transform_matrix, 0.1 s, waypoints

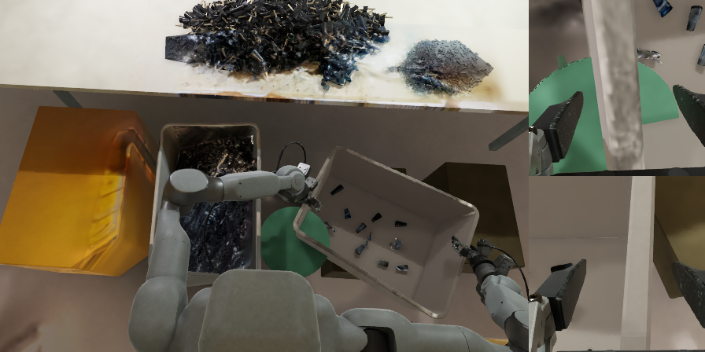R 328 -732 -229, 61 -10 -79, -35 -92 -15, 71. L 435 -163 -247, -5 -32 -94, -43 -85 31, 71. Camera 61 -3 1087, 35 2 -94, 6 -100 0
right matrix: 0.713 -0.349 0.608 0.328 -0.368 -0.925 -0.098 -0.732 0.597 -0.154 -0.788 -0.229; gripper: 0.071
left matrix: 0.902 -0.429 -0.054 0.435 -0.422 -0.847 -0.324 -0.163 0.093 0.315 -0.945 -0.247; gripper: 0.071

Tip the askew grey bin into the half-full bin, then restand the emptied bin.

right matrix: 0.711 -0.348 0.610 0.328 -0.367 -0.925 -0.099 -0.732 0.599 -0.153 -0.786 -0.229; gripper: 0.070
left matrix: 0.902 -0.427 -0.058 0.434 -0.422 -0.847 -0.325 -0.162 0.090 0.317 -0.944 -0.247; gripper: 0.070
